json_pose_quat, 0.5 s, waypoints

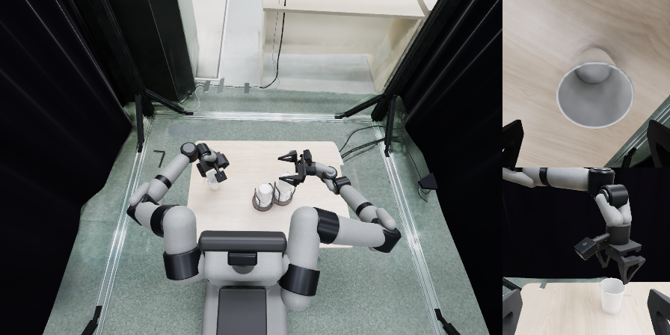R 400 -141 315, -1 100 0, 100 1 0, 89. L 475 149 147, 0 -1 -100, -49 87 -1, 89. Camera -151 -11 1262, 50 -1 -86, 1 -100 2
{"right": {"position": [0.400, -0.141, 0.315], "rotation": [0.503, -0.499, -0.500, -0.498], "gripper": 0.089}, "left": {"position": [0.475, 0.149, 0.147], "rotation": [0.000, 0.254, -0.967, 0.007], "gripper": 0.089}}

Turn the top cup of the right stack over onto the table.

{"right": {"rotation": [0.500, -0.504, -0.501, -0.495], "gripper": 0.090}, "left": {"position": [0.475, 0.151, 0.149], "rotation": [-0.003, 0.258, -0.966, 0.003], "gripper": 0.090}}
